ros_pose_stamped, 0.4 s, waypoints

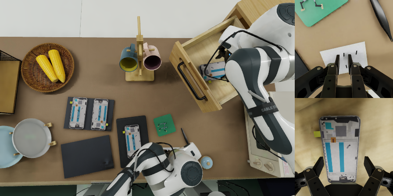R 698 -311 223, -1 -1 -100, 99 14 -1, 88. L 320 -116 32, 0 0 -100, -24 -97 0, 20. Camera 468 28 873, 16 -4 -99, -2 -100 3
right_pose: {position: {x: 0.6979, y: -0.3108, z: 0.2225}, orientation: {x: -0.655, y: -0.755, z: 0.006, w: 0.002}}
right_gripper: {position: 0.0875}
left_pose: {position: {x: 0.3200, y: -0.1161, z: 0.0317}, orientation: {x: -0.993, y: 0.121, z: -0.001, w: 0.001}}
left_gripper: {position: 0.0203}

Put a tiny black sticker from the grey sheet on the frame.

right_pose: {position: {x: 0.6921, y: -0.3096, z: 0.2254}, orientation: {x: -0.650, y: -0.760, z: 0.003, w: 0.007}}
right_gripper: {position: 0.0872}
left_pose: {position: {x: 0.3207, y: -0.1162, z: 0.0298}, orientation: {x: -0.993, y: 0.121, z: 0.001, w: 0.001}}
left_gripper: {position: 0.0204}
